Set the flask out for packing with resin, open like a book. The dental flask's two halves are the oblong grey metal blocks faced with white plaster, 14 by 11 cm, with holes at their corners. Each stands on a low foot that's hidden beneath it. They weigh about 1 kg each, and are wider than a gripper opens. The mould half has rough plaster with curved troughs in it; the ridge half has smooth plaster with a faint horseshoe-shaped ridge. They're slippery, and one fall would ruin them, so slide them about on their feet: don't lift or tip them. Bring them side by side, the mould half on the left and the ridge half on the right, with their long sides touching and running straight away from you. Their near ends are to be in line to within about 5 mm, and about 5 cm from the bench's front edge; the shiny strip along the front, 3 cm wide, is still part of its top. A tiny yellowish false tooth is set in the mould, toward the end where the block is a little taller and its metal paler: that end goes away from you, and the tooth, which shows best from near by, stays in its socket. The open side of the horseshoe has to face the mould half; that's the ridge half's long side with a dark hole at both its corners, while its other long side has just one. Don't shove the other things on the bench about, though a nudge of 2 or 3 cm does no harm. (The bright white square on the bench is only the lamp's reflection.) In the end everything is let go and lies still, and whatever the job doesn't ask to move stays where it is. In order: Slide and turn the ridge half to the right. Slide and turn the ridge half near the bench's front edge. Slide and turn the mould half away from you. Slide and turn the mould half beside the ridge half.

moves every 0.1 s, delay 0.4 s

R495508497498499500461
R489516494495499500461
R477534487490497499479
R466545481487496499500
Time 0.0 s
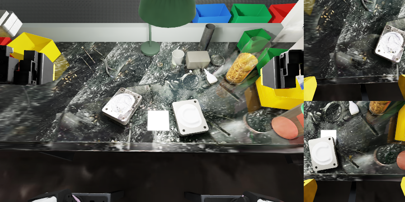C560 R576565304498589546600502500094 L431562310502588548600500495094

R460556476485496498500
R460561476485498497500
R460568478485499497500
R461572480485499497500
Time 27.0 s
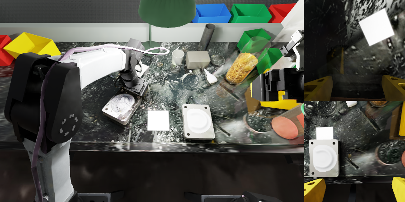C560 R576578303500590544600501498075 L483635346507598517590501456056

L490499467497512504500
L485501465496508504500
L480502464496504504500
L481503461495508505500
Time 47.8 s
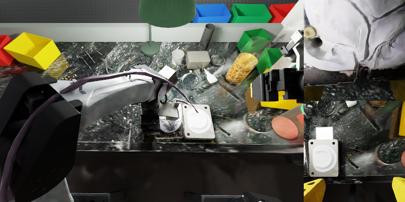C560 R576578303501590544600500498075 L500631307499600499506499400076

L509507502
L509507502
L508507502
L509507502
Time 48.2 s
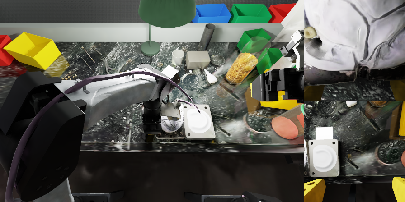C560 R576578303501590544600500498075 L500631308499600499504499400076

L508507501
L508506501
L507503501
L506501501
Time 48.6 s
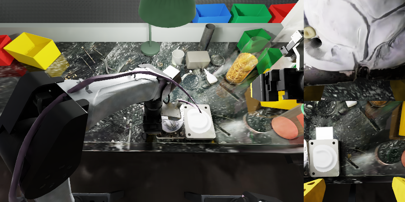C560 R576578303501590544600500498075 L501631308497600499504499400076

L504500502
L503500501
L502500501
hold
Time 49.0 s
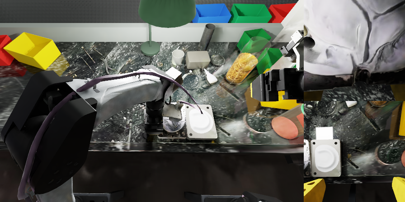C560 R576578303501590544600500498075 L502633308496600498503498400076

hold
hold
hold
hold
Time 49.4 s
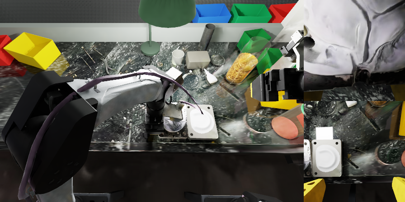C560 R576578303501590544600500498075 L503633308497600498502498400076

hold
L494498500
L490496500
L488486500
L485476500
L484465499
L483456499
L471452499501494500500
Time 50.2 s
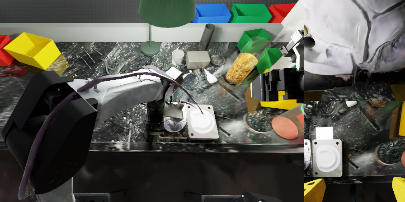C560 R576578303501590544600500498075 L503633308498600498502498400076

L458456496500488500500
L430452493499475496500
L408449490498464492500
L395448487500455488500
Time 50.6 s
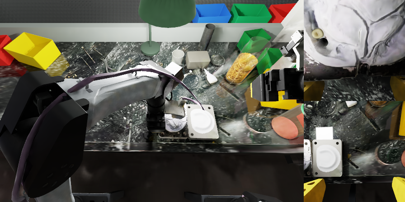C560 R576578303501590544600500498075 L505629309503600498501498400076

L395449487503452486500
L403461484505453486500
L409472484506454487500
L429486484504463490500
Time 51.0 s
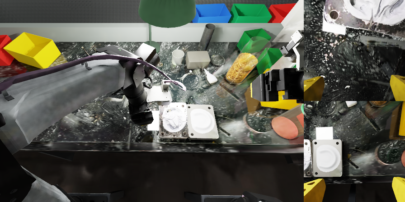C560 R576578303501590544600500498075 L494616311516599503518500402076

L447492485502472494500
L471499486499484498500
L483503486496491500500
L488505485495494502500
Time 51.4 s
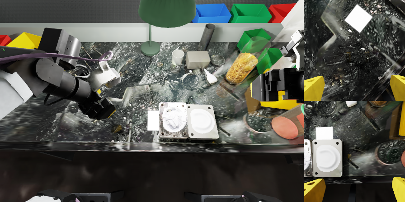C560 R576578303501590544600500498075 L460598312530591528568501426076

L487506484495494503500
L486506484495494504500
L486507483494494504500
L487505485495495504500
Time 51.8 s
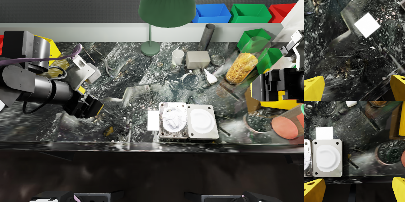C560 R576578303501590544600500498075 L454596313532587537577498436076

L490505488495496504500
L494505491496498503500
L497503495497499502500
L498502498
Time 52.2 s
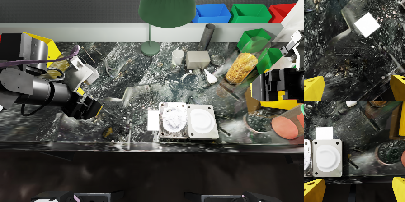C560 R576578303501590544600500498075 L452596311531588537579498438076

hold
hold
hold
hold
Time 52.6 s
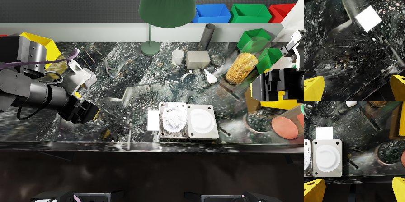C560 R576578303501590544600500498075 L450597309528590534580498440076

hold
hold
hold
hold
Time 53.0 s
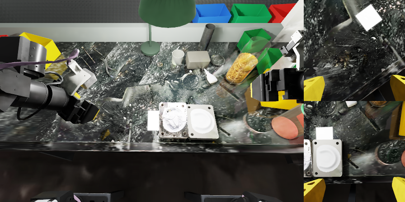C560 R576578303501590544600500498075 L450598308527590534580498441076

hold
hold
hold
hold
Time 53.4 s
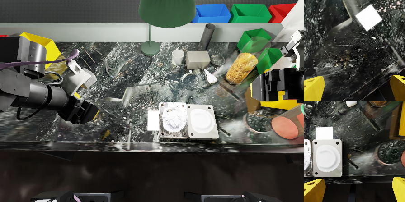C560 R576578303501590544600500498075 L450598308527590534580498441076

hold
hold
hold
hold
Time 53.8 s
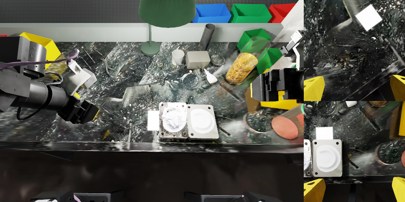C560 R576578303501590544600500498075 L450598308527590534580498441076

done
